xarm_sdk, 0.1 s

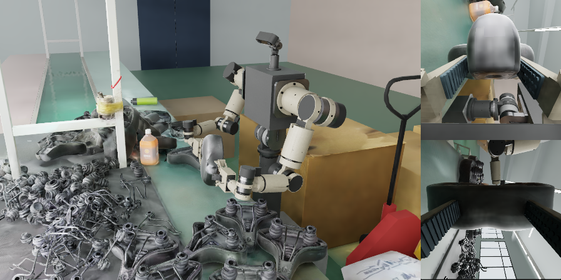R 346 6 156, -1 100 8, -11 -8 99, 76. L 386 219 176, -4 -100 -9, -13 -8 99, 57. Camera 948 1674 884, -32 -88 -34, -94 34 0
right.set_servo_cartesian([346.3, 6.1, 155.8, 85.6, 6.4, -179.8])
right.set_gripper_position(850)
left.set_servo_cartesian([385.6, 219.3, 175.9, 95.2, -7.1, -3.1])
left.set_gripper_position(644)

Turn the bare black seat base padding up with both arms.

right.set_servo_cartesian([347.5, 7.2, 157.2, 86.9, 12.9, -177.5])
right.set_gripper_position(849)
left.set_servo_cartesian([384.9, 219.2, 177.8, 95.7, -13.1, -6.3])
left.set_gripper_position(570)
